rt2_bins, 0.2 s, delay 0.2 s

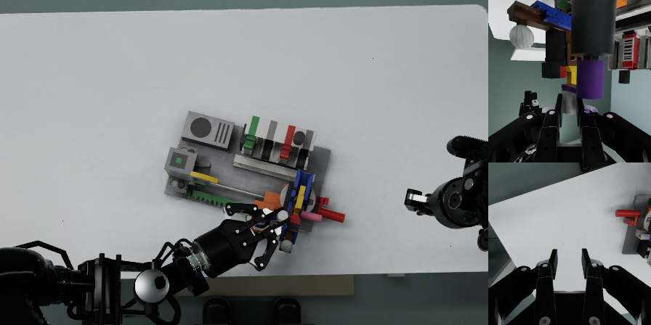R 311 -302 213, 4 -1 -100, 27 96 0, 35. L 309 -40 171, 47 -85 -25, 88 48 0, 19. Camera 186 27 1243, 21 0 -98, -1 -100 0

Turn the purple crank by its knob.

0 128 128 128 128 128 128 152 122 139 128 128 128 128 255
